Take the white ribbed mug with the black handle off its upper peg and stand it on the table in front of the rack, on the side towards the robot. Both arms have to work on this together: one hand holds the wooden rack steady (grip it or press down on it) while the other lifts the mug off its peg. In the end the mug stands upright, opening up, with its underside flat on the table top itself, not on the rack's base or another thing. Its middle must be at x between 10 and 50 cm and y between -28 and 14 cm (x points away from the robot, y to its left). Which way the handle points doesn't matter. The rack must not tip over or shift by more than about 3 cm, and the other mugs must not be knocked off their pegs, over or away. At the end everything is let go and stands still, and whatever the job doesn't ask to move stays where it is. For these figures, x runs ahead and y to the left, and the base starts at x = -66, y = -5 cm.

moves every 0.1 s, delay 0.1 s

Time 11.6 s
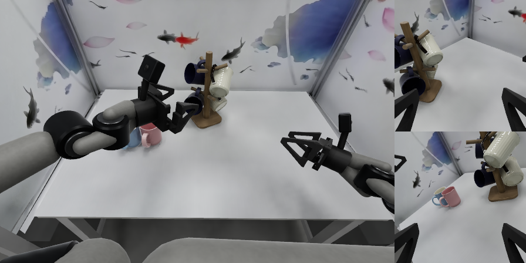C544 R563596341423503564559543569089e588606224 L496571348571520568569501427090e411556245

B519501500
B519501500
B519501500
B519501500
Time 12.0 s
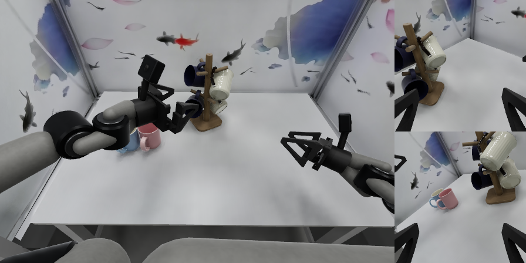C544 R563596341423503564559543569089e588606224 L496571348571520568569501427090e411556245

B519501500
B519501500
B519501500
B519501500
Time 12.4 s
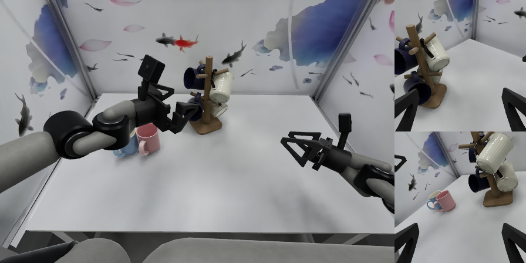C544 R563596341423503564559543569089e588606224 L496571348571520568569501427090e411556245

B519501500
B519501500
B519501500
B518501500
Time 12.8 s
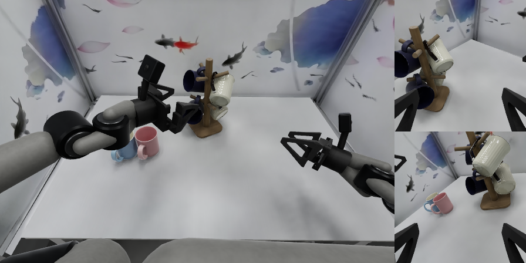C544 R563596341423503564559543569089e588606224 L496571348571520568569501427090e411556245

B518501500
B518501500
B519502500
B519502500
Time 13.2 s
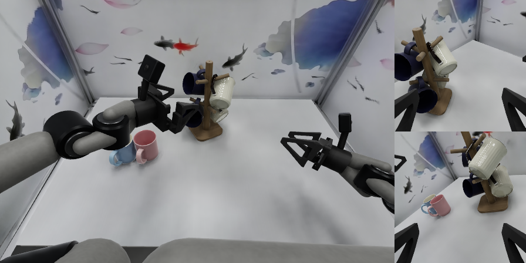C544 R563596341423503564559543569089e588606224 L496571348571520568569501427090e411556245

B519502500
B519501500
B519501500
B519501500
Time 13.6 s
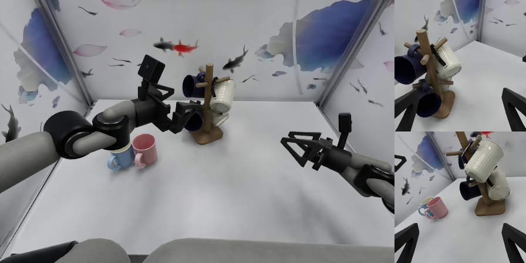C544 R563596341423503564559543569089e588606224 L496571348571520568569501427090e411556245

B519501500
B519501500
B519501500
B519501500
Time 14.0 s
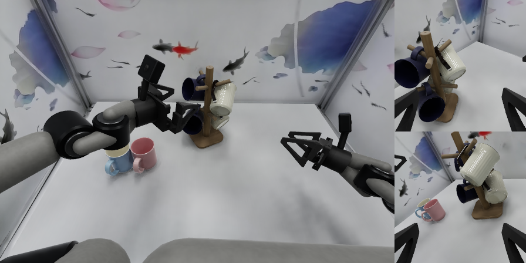C544 R563596341423503564559543569089e588606224 L496571348571520568569501427090e411556245

B519501500
B519501500
B519501500
B519501500
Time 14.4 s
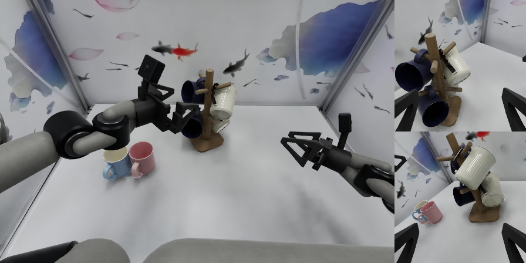C544 R563596341423503564559543569089e588606224 L496571348571520568569501427090e411556245

B519501500
B514501500
B509501500
hold
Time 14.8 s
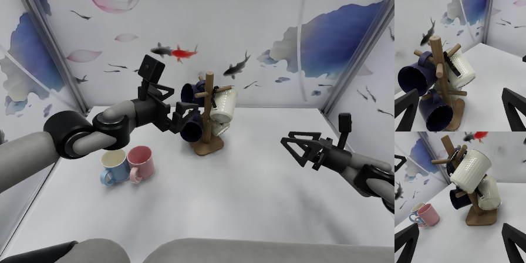C544 R563596341423503564559543569089e588606224 L496571348571520568569501427090e411556245

hold
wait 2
R495502507496497501500 L502501504
R489503513492495502500 L503501508499501500500
R484501520489492503500 L505502513498501501500
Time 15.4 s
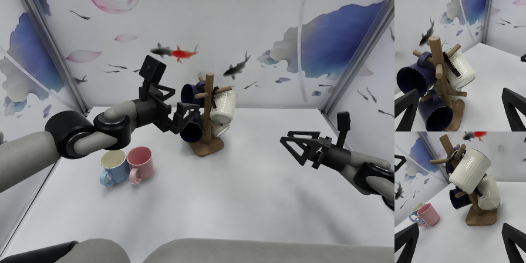C544 R562596342422505562557546568089e589605227 L497572348572521567568501427090e411555247

R482501522488490503500 L504499518499501502500
R482500524488490502500 L506500519499501503500
R481499524488490503500 L506501520498501502500
R481500523488491503500 L507501521498501502500
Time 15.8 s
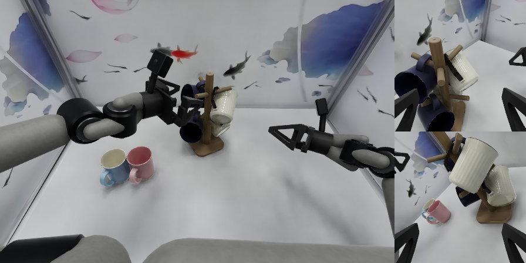C544 R556597350415511551547558566089e594603241 L499572354573523565567500425090e412549254

R482501523488491503500 L507501521499502503500e507470530
R482499523488490503500e506479545 L507501520499502503500e509469529
R481498523487490503500e504475546 L508498521499502503500
R480496523488490503500 L509496521499502502500
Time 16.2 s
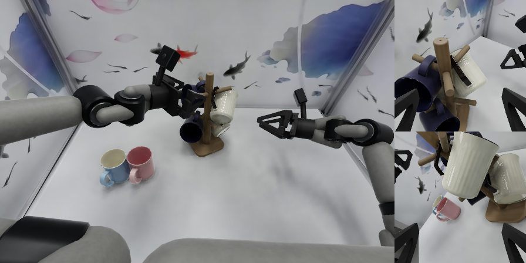C544 R549599360408516536535574558089e598595260 L501573363573528563565499424090e415537266

R481497523488490504500 L508501519498502502500
R487497514494494503500 L506500511
R489497512495495502500 L505499510500502501500
R488500512493494502500 L505500512499502501500
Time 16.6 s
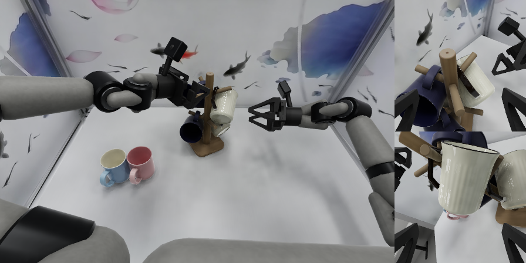C544 R544599367404516524526582550089e598586274 L504573368573531561564500423090e419531273

R487501514492493501500 L505499513e511485515
R490495509496495501500 L505499507e508488510
R492496507497497501500 L503500506500501502500
R492500506496497502500 L502499507
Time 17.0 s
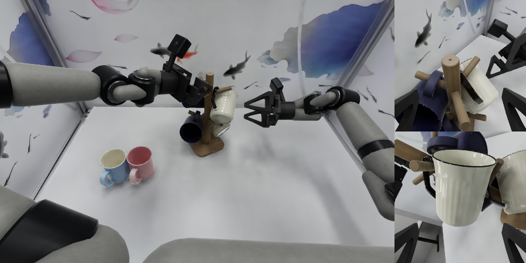C544 R541599373402515516521587544089e596577285 L506573372574532559563499422090e422526278

R491504505495496501500 L502499507
R492500505497496501500 L502500506499501500500
R492498506498497501500 L502500505
R492499506497497501500 L502500505
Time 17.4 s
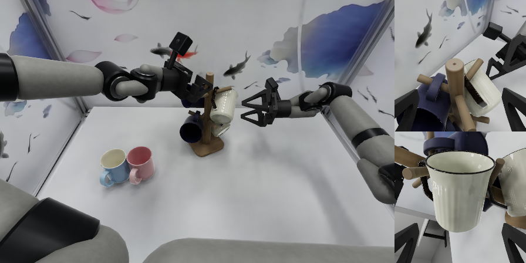C544 R539599375402514511518590539089e593571290 L506573375574533558562499422090e424525279

R491501504497497501500 L502500505e506492506
R493499503 L502499504e505493504
R496499501
R497502499
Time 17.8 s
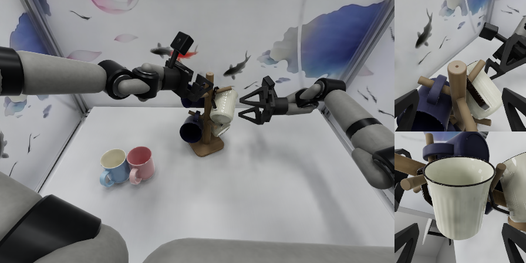C544 R537599376401513509516591537089e590567294 L507573376574534558562499421090e426523281

R498504499
R498504499
R497503499
R497501499
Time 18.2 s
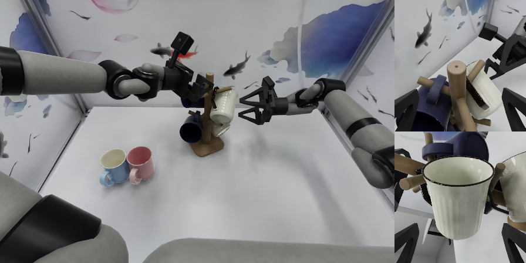C544 R537599376401514509516592537089e590567294 L507573376574534558562499421090e426523281

hold
hold
hold
R492502500 L505503505500500501484
R485503501 L510505510500500501484
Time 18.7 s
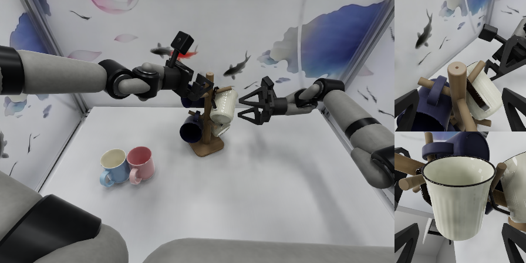C544 R537599376401514508516592537089e589567294 L507573376574534558562499422086e427523282

R480503501500499501500 L514506511500500500475
R480502501 L513511511499500500485
R488502501 L507509506500500500492
R491504501499499500500 L507507505500500500485
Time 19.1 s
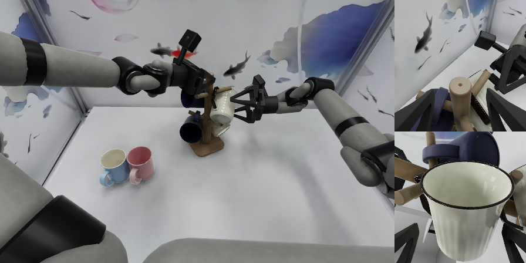C544 R529598377401512507514591539089e586568295 L512573381574533558562500421055e431522287

R491505501 L508506507500500500485
R488504500 L509506508500500501492
R492500501 L505505503
R495501501 L502504500500500500460
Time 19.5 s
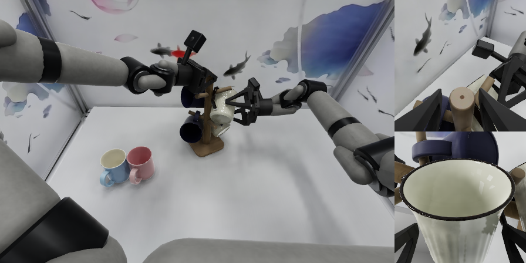C544 R526601377401512506513592537089e584568296 L515574383574533558561501421039e434522289

R495502501 L500503500500500500460
R493501502 L499503500500499500475
R492500502 L499503500500499500476
R492500502 L500503500500500500476
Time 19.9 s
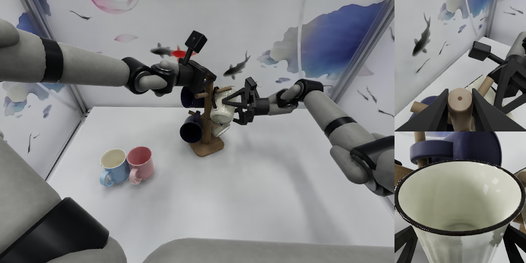C544 R523601377401512505513592537089e583568297 L515575383574533558561501421025e435522290

R495501501 L499503500
R499501501500500500460 L499503500
R501502501499500500460e499498502 L499503500
R500499501500500501460 L499502500
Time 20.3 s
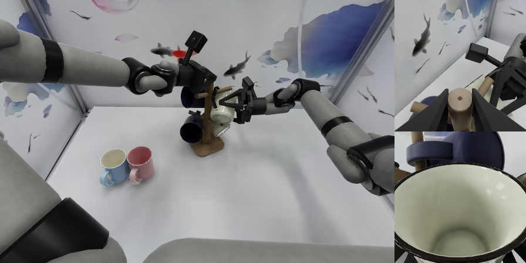C544 R522601377401513505514592537077e582568297 L515575383575533558561500421025e435522290

R500500501500500500460 L499502500
R500500501500500500460 L500502500
hold
hold
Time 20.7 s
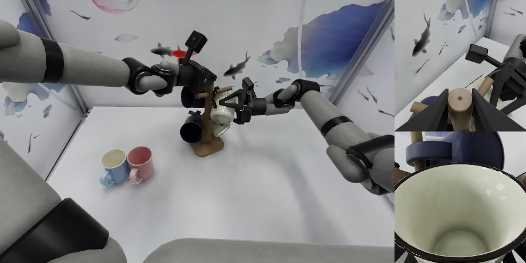C544 R522601377401512505513592537077e581568297 L515575383575533558561500421025e434522290

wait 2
R504497502
R507493504
R513490503
R517489502
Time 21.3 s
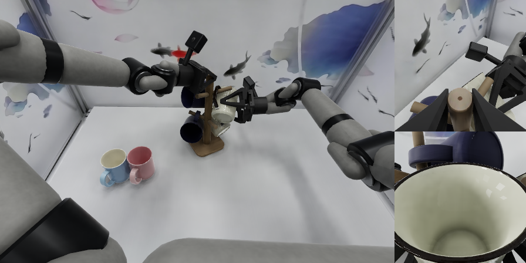C544 R523600378401513505514592537077e582566298 L515575383575533558561500421025e434522290

R522490501
R522490500
R521490499
R522492499
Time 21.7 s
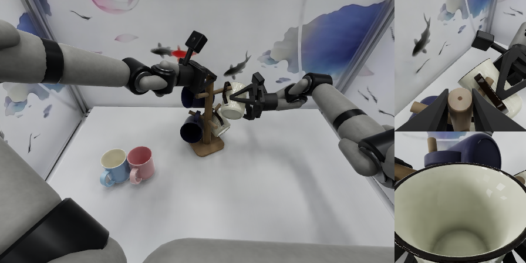C544 R531597378401513506514592537077e585564297 L515575383575533558561500421025e434522290

R521493496503501499490
R521494493506501498490
R514503487509502497490
R510511484512504496490
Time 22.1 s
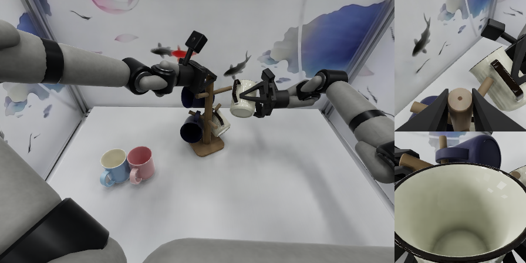C544 R537594376401516506517589543077e592566293 L515575383575533558561500421025e434522290

R505516481513505496490
R504519480513505496490
R504517480514505495490
R503514480515504495490
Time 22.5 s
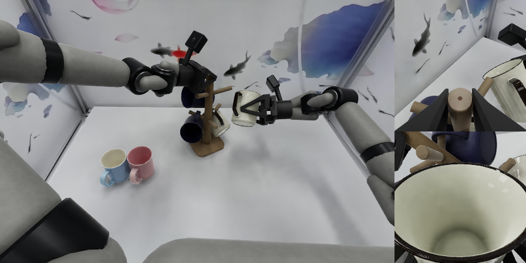C544 R538600369404521516527577558077e599579280 L515575383575533558561500421025e434522290

R503513481515504495490
R503515481515504495490
R502517481515505495490
R501518480514505495490
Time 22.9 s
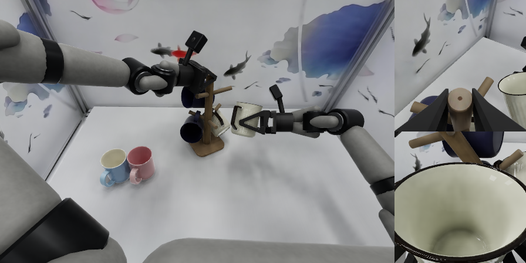C544 R538603363406524524533562571077e602587267 L515575383575533558561500421025e434522290

R498519479514504494490
R497520480514504494490
R494520480514504495490
R492521480514504495490
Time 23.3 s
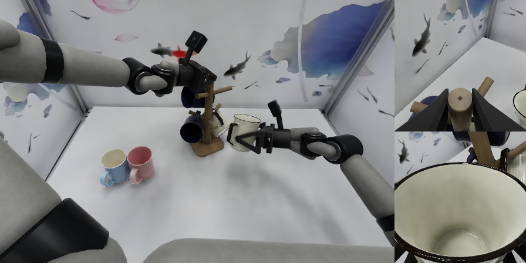C544 R536610355410525534542543580077e603594254 L515575383575533558561500421025e434522290

R487524479513504495490
R481526478513504495490
R485518483508502498490
R485517485506501499490
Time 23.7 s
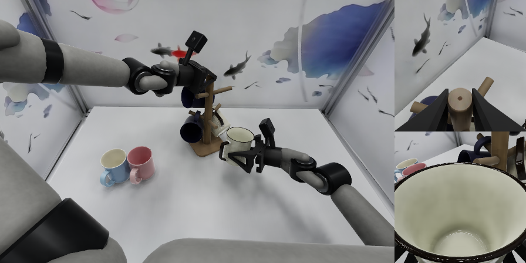C544 R530620347414526545550521584077e600598241 L515575383575533558561500421025e434522290

R482518488508502497490e495505489
R480519488506502498490e494505491
R481522486505502499490
R483520489507503498490
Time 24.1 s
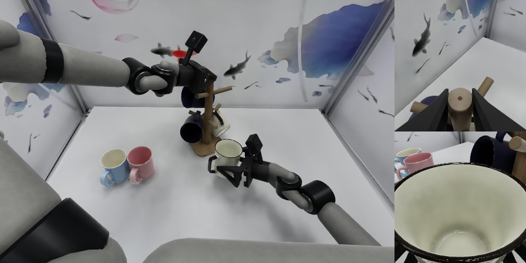C544 R523627342416524548552510585077e598600237 L515575383575533558561500421025e434522290

R483518490506503499490
R488509493504502501490
R494510497
R496510499502501500490
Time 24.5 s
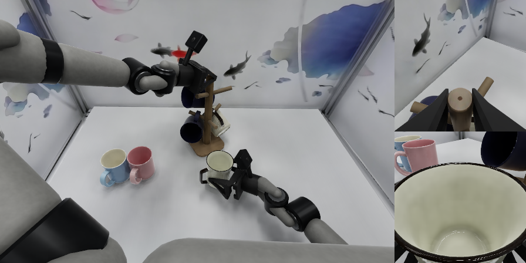C544 R518634339418523552554504584077e594603234 L515575383575533558561500421025e434522290

R495511498
R496508498
R497503500
R498504499
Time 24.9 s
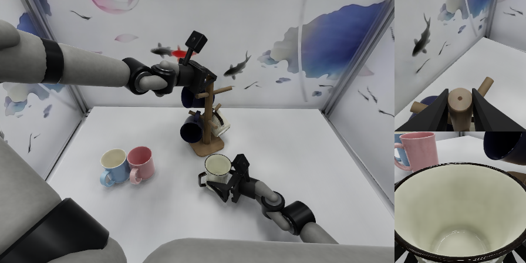C544 R517638338418524552554502584077e592604234 L515575383575533558561500421025e434522290

R498505499
R499507500
R498506499
R498506499
